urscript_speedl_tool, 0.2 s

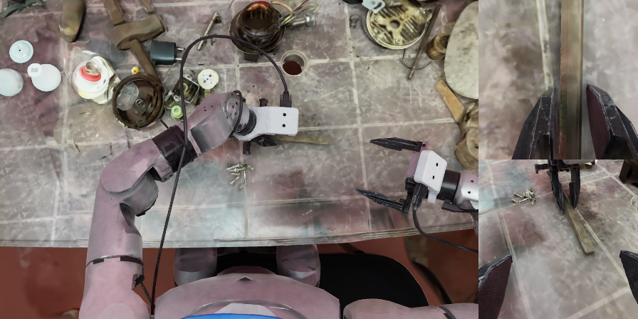R 218 591 61, -85 44 30, 34 1 94, 82. L 63 686 132, 55 83 -9, -8 -5 -100, 20. Camera 701, -1 99 12, 100 1 0

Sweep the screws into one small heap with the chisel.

speedl(in_tool([0.000, 0.000, 0.000, 0.00, 0.00, 0.00]), a=5) # right
rq_move(1) # right
speedl(in_tool([-0.004, 0.005, -0.002, -0.02, 0.00, -0.01]), a=5) # left
rq_move(255) # left
